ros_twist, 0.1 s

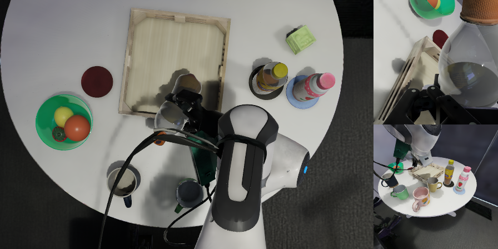R 625 -5 190, 37 74 -57, 69 19 70, 67. Camera 539 -33 1078, 5 -1 -100, 2 -100 1

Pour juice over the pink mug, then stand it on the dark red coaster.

twist: {linear: {x: 0.040, y: 0.109, z: 0.007}, angular: {x: 0.21, y: 0.36, z: 0.03}}
gripper: {position: 0.027}
